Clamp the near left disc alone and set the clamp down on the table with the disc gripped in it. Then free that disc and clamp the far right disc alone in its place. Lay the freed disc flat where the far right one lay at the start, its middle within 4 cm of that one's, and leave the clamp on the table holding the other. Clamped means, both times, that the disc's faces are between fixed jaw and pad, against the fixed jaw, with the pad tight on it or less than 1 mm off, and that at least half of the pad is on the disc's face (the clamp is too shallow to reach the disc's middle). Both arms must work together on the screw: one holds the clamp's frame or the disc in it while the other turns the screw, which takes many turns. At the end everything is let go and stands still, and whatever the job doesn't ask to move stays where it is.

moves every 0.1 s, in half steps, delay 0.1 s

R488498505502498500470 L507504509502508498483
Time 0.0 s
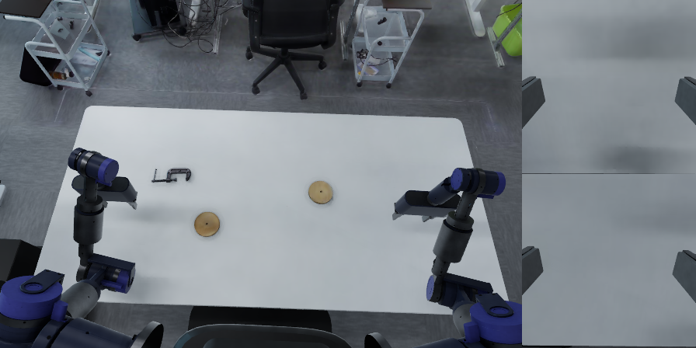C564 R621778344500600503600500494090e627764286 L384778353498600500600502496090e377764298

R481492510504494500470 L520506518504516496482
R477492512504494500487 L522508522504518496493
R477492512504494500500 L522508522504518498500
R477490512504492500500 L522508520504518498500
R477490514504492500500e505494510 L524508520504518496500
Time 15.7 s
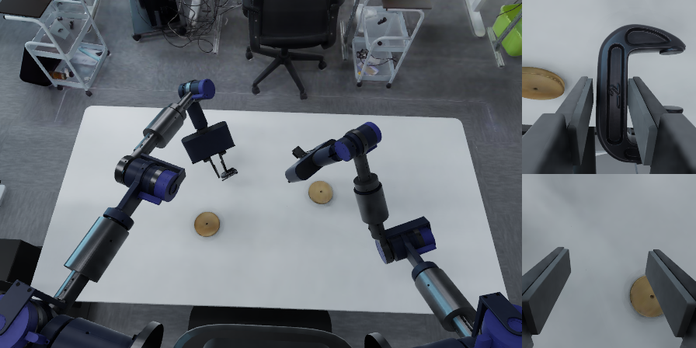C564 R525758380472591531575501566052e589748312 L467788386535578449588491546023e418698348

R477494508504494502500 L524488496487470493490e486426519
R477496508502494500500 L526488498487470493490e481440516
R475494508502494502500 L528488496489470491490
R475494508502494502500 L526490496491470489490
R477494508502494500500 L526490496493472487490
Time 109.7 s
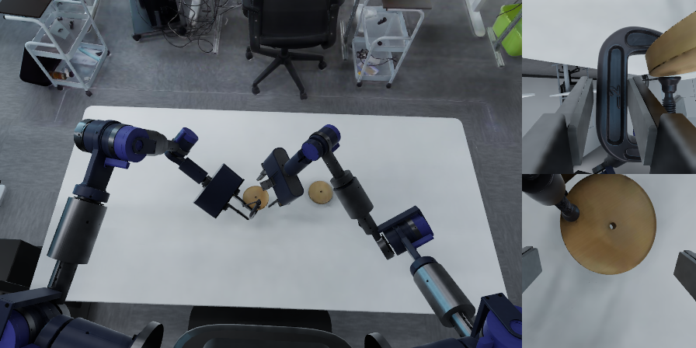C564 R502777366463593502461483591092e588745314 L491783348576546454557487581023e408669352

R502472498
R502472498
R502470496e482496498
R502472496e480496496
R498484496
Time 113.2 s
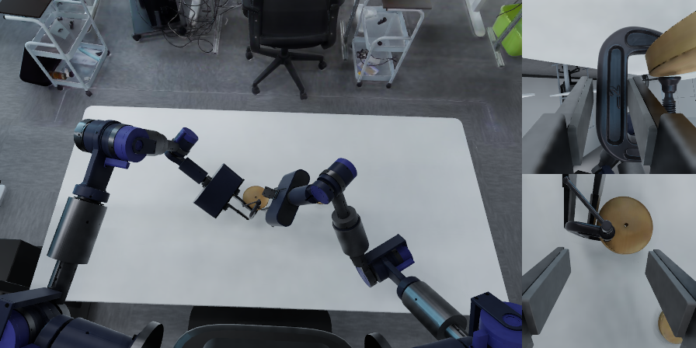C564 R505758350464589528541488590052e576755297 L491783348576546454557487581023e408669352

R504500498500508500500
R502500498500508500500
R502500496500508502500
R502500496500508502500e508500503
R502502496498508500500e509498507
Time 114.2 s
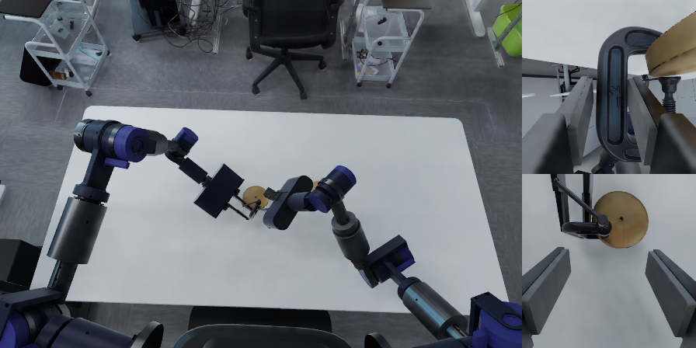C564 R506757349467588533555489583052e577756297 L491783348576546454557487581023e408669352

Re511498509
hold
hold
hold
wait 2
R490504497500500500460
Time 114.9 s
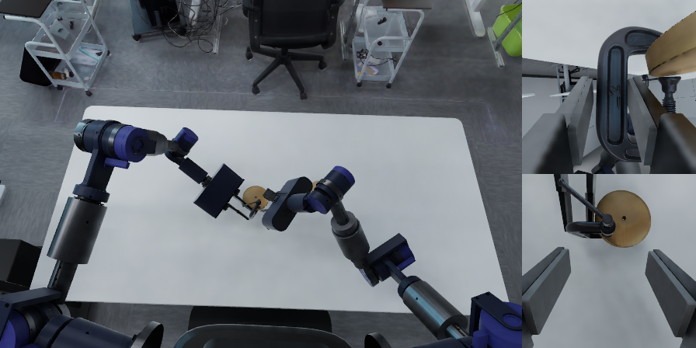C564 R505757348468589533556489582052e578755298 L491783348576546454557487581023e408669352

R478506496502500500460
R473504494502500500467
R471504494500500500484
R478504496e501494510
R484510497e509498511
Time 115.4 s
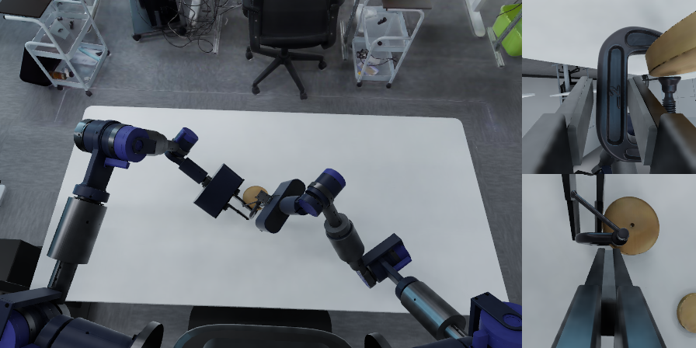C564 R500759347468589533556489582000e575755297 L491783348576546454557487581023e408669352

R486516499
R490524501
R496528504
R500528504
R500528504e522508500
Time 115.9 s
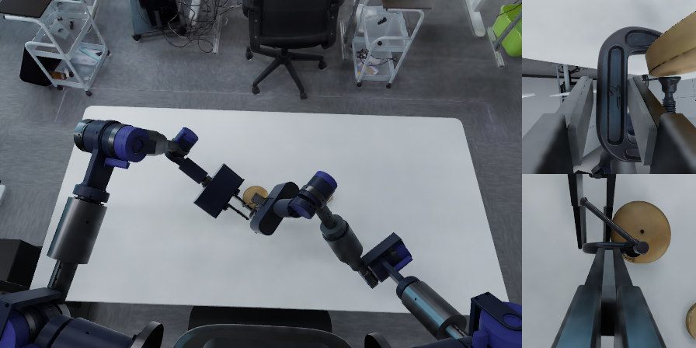C564 R497764347468588534556489582000e577756297 L491783348576546454557487581023e408669352

R489516509e513498511
R481502516
R477496516
R475496514
R475496516
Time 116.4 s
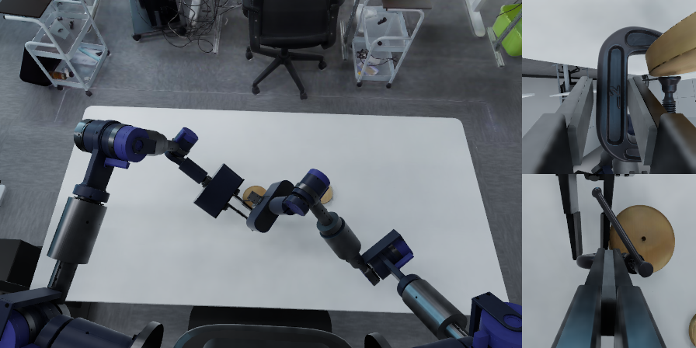C564 R493767351468589533556489582000e577754299 L491783348576546454557487581023e408669352

R475496516
R479496514e498484520
R487496517e504484524
R492494525
R498496518
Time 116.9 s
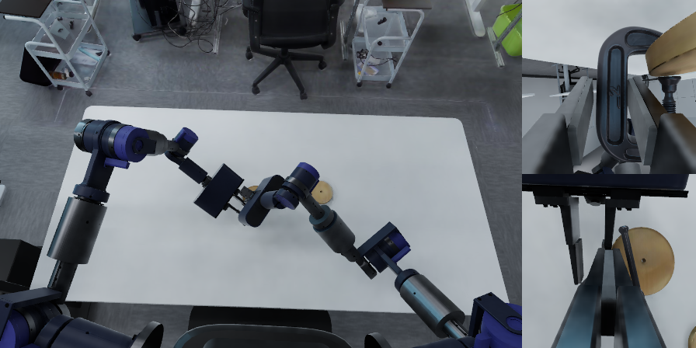C564 R488766355468589533556489582000e575751303 L491783348576546454557487581023e408669352

R506496518
R512496521
R516496525
R516496525
R516496525
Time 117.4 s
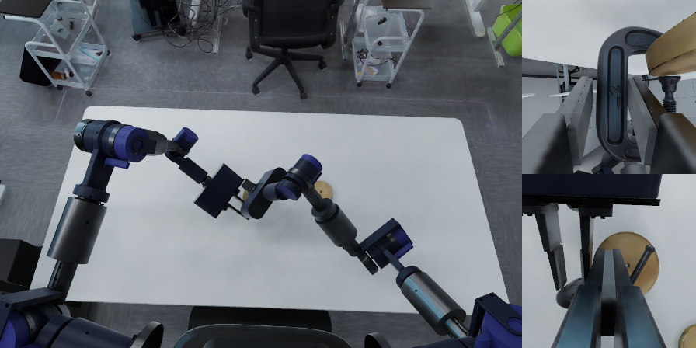C564 R491765360468589533556489582000e577750305 L491783348576546454557487581023e408669352

R509498515
R517500507
R525500506
R518500504
R518502494
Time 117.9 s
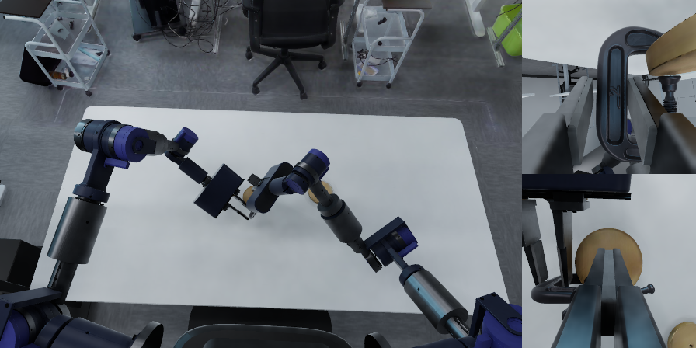C564 R494764363468588534556489582000e579750306 L491783348576546454557487581023e408669352

R521504488
R525506486
R525504484
R525504484
R525504486
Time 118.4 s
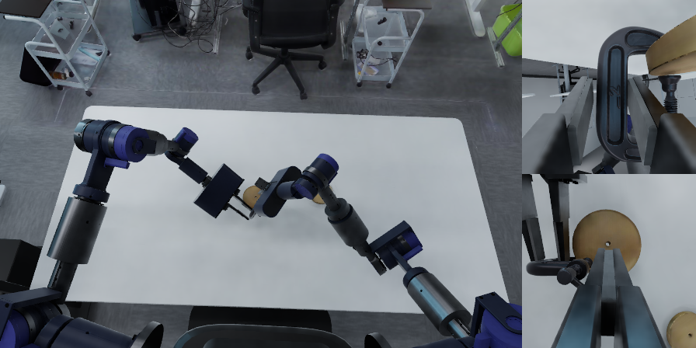C564 R500765360468588534556489582000e583753305 L491783348576546454557487581023e408669352

R525506484
R519504488
R511504483
R508504475
R504504482
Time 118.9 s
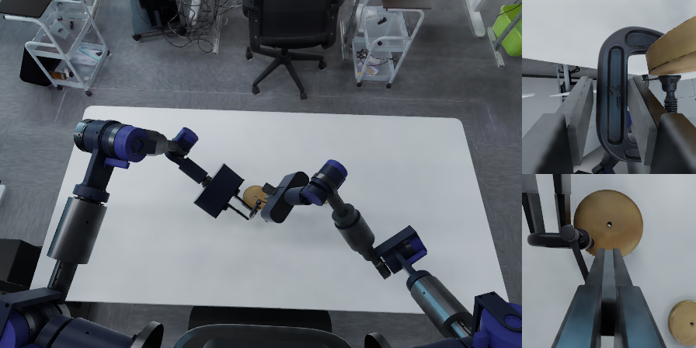C564 R505766356468588534556489582000e587755303 L491783348576546454557487581023e408669352

R495504484
R488504479
R484504475
R484504475
R484504475
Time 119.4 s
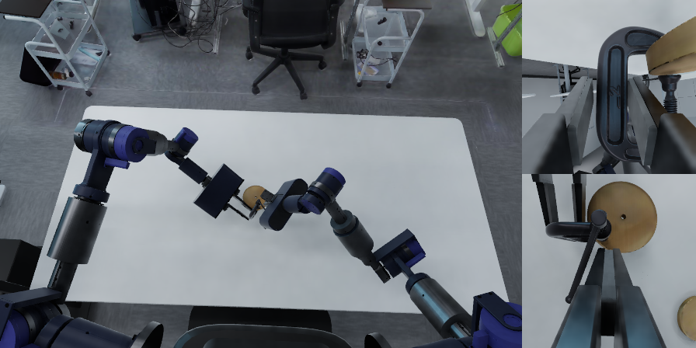C564 R503767351468589534556489582000e586757300 L491783348576546454557487581023e408669352

R479502484
R473500490
R482500496
R482498506
R479496514
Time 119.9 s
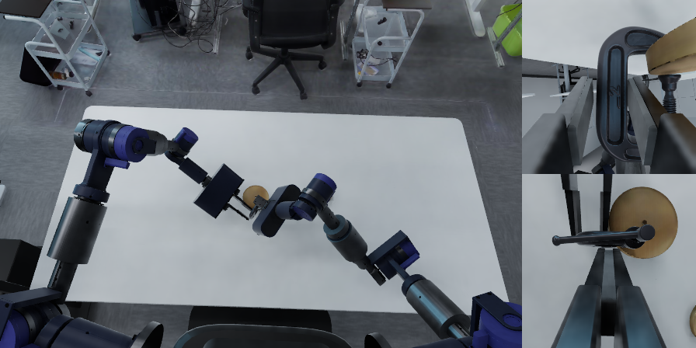C564 R498768347468589533556489582000e582756299 L491783348576546454557487581023e408669352

R475494516
R475496516
R475496514
R475496514
R475494516e494482519
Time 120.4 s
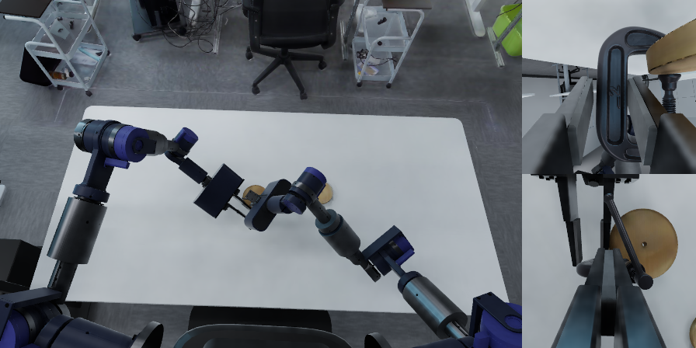C564 R491767352468589533556489582000e578753301 L491783348576546454557487581023e408669352

R481496514e498484520
R490496519
R494496525
R497496516
R505496516
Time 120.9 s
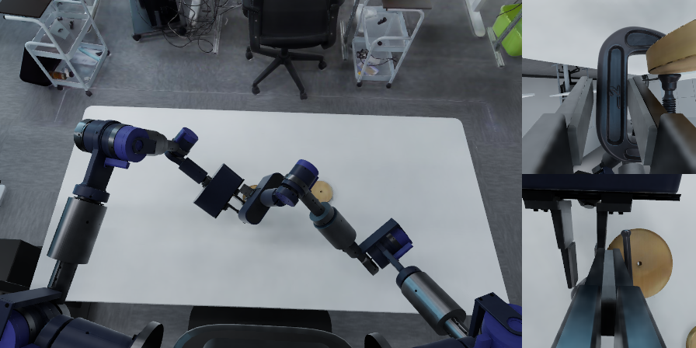C564 R488766356468589533556489582000e576750305 L491783348576546454557487581023e408669352

R512496521
R516496525
R516498525
R516498525
R521498516
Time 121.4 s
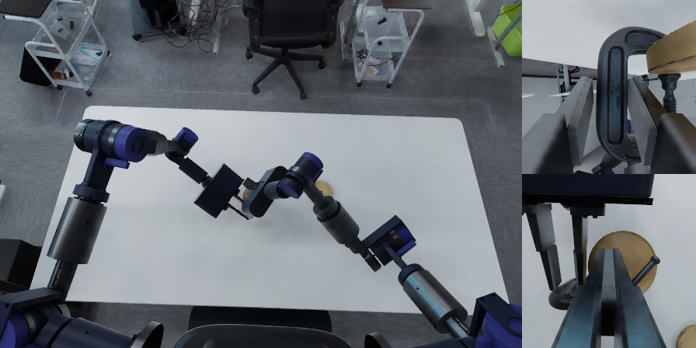C564 R491765361468589533556489582000e578749307 L491783348576546454557487581023e408669352

R527500510
R518500504
R518502494
R521502488
R525504486
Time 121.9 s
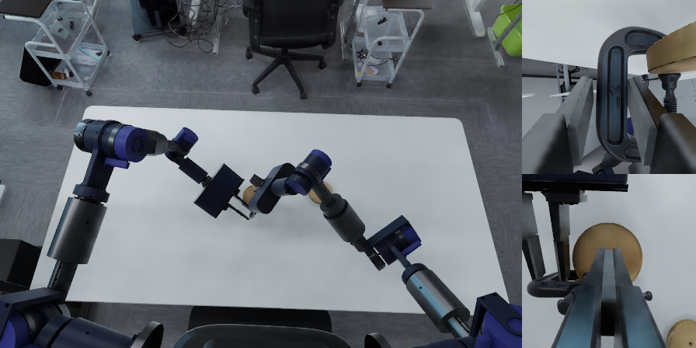C564 R496765362468588534556489582000e582750307 L491783348576546454557487581023e408669352

R525506484
R525506484
R525504486
R525504486
R519504488
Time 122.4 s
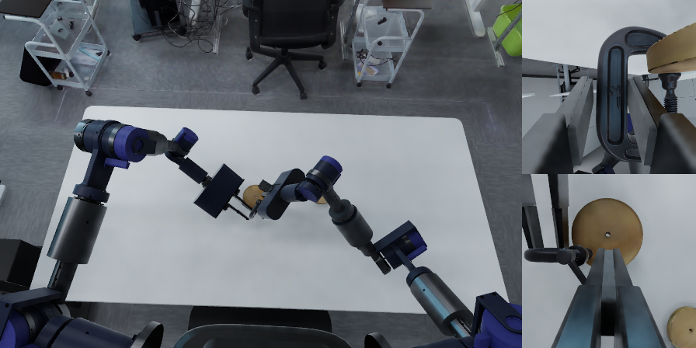C564 R503766358468588534556489582000e587753305 L491783348576546454557487581023e408669352

R513504483
R508504475
R504504482
R495504484
R486504479
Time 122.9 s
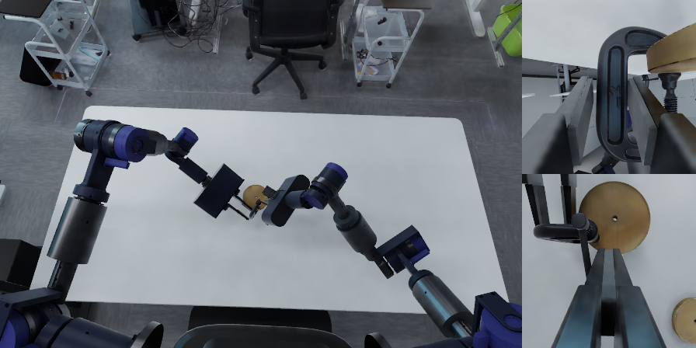C564 R505767354468588534556489582000e588756303 L491783348576546454557487581023e408669352

R484504475
R484502475
R484502475
R479502484
R475502490
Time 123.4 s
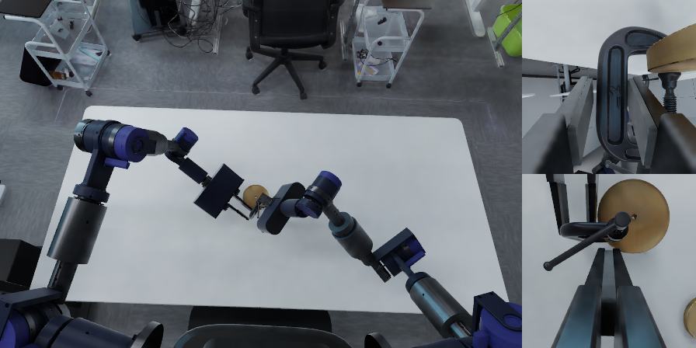C564 R501767349468589534556489582000e586756301 L491783348576546454557487581023e408669352

R482500496
R482498506
R479496514
R475496516
R475496516
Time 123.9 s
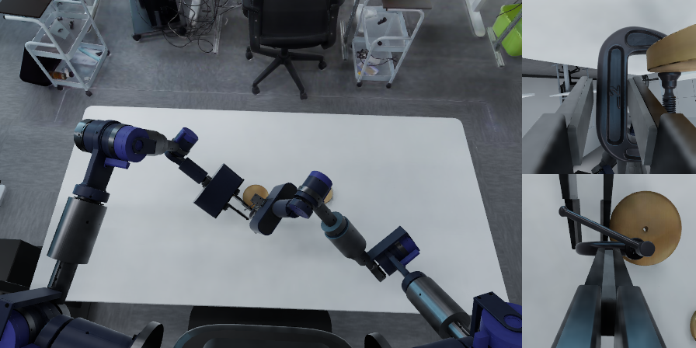C564 R496768349468589533556489582000e582755301 L491783348576546454557487581023e408669352

R475494516
R475494516
R475496514
R481496512
R489496517
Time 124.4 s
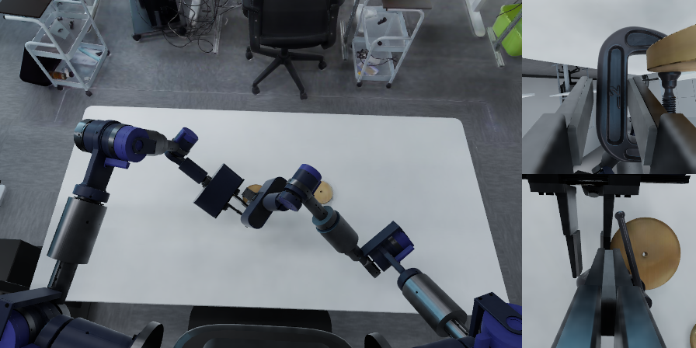C564 R490767353468589533556489582000e578752303 L491783348576546454557487581023e408669352

R494496525
R496496518
R505496516
R512498521
R516498525
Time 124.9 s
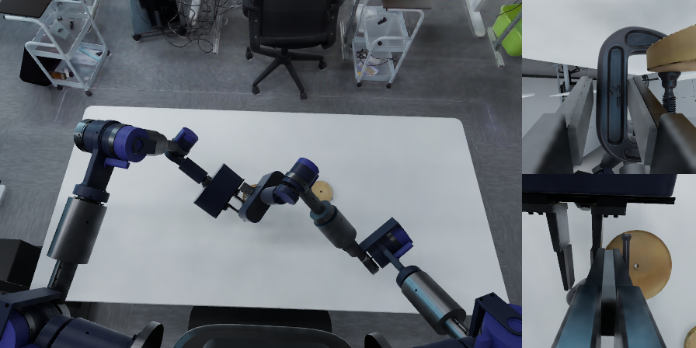C564 R489766357468589533556489582000e577750305 L491783348576546454557487581023e408669352

R518496525
R516496525
R509498515
R515500507
R523500506
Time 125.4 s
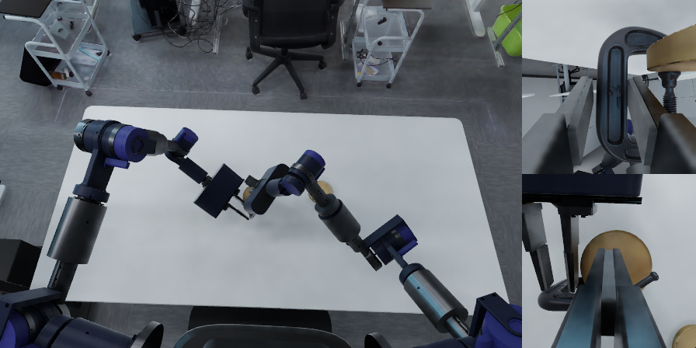C564 R492765362468589533556489582000e579749307 L491783348576546454557487581023e408669352

R519498506
R518502494
R521504486
R525506484
R525504484
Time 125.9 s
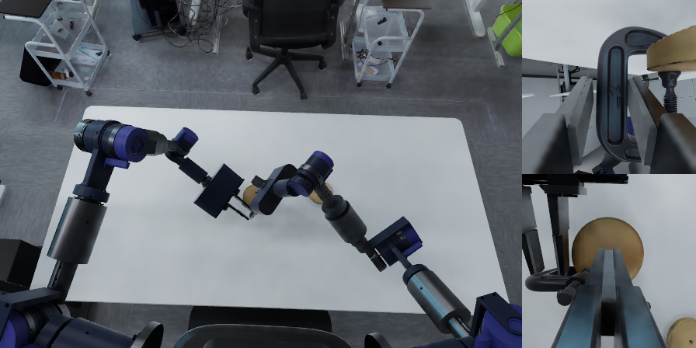C564 R497765362468588534556489582000e583751307 L491783348576546454557487581023e408669352

R525504486
R525504486
R525504484
R519504488
R513506483
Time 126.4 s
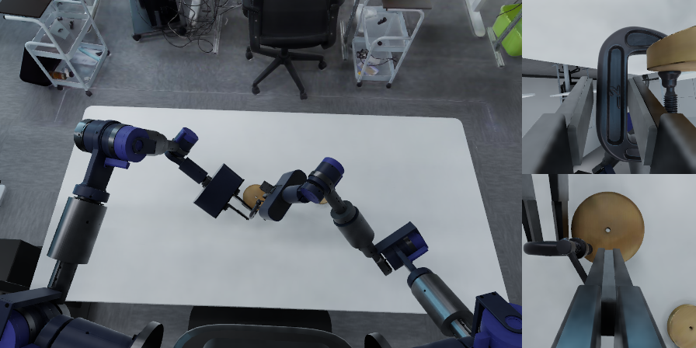C564 R503766358468588534556489582000e588754305 L491783348576546454557487581023e408669352

R508506477
R504504482
R497502484
R491502485
R489502485
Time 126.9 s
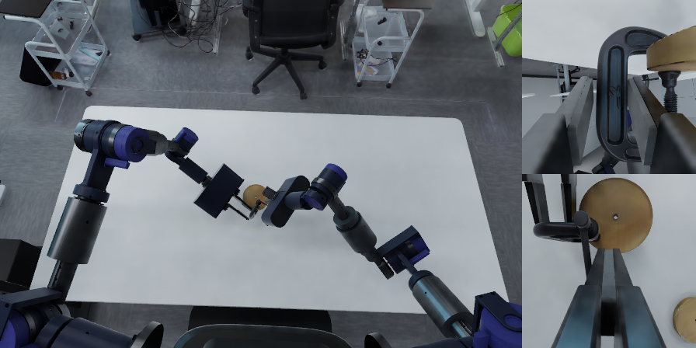C564 R505767354468588534556489582000e589756303 L491783348576546454557487581023e408669352

R491502485
R493502487
R493502487
R493502489
R493502489
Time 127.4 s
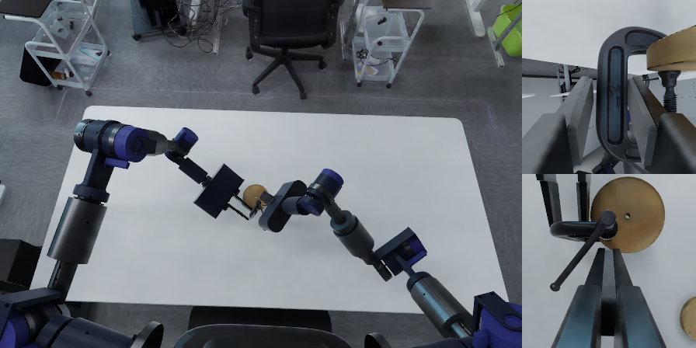C564 R503768350468589534556489582000e587756301 L491783348576546454557487581023e408669352

R493500491
R493500493
R498500496
R496500498
R494500499
